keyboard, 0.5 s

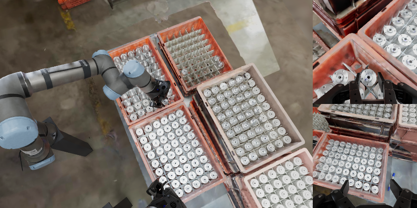R 60 845 -66, 39 85 34, 63 2 -77, 88. L 40 1063 351, 44 88 -17, -35 0 -94, 41. Camera 1265, 0 95 30, 100 0 0

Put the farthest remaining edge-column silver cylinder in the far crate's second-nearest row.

L> f1 x41
